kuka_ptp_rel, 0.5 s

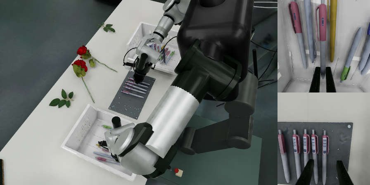R joints -57 -34 77 -88 -31 66 -7, 293 -88 35, 20 -1 -98, -3 -100 0, 46. L joints -36 74 -72 -96 54 39 35, 199 366 36, 0 0 -100, 11 -99 0, 9. Camera 38 609 1007, 19 -52 -84, -94 -35 0

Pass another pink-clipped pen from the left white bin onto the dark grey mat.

R: PTP_REL {A1 9.77, A2 -11.84, A3 -16.21, A4 -16.53, A5 -18.56, A6 -20.43, A7 -12.16}
R: GRIP(46.0)
L: PTP_REL {A1 0.03, A2 0.01, A3 0.02, A4 0.00, A5 0.02, A6 -0.02, A7 0.05}
L: GRIP(0.0)
